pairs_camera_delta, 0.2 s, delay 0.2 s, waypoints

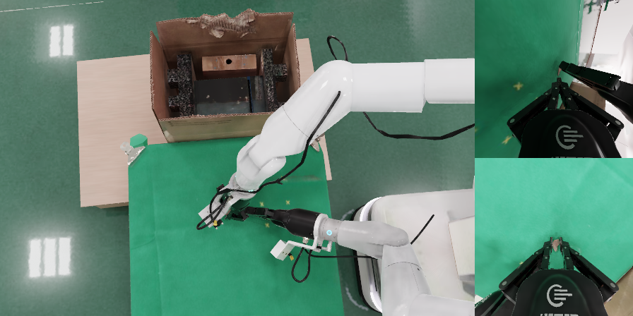R -34 161 1299, -21 40 89, -63 -76 19, 19. L 22 150 1295, -83 -13 54, -48 -34 -81, 0. Camera 1327, 0 -24 -97

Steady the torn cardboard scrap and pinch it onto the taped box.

R: position x=-3 y=-1 z=-1 rotation rx=+0.3 ry=-0.2 rz=-0.3 grip=-4 | L: position x=-5 y=-1 z=-7 rotation rx=-0.1 ry=-1.1 rz=+0.0
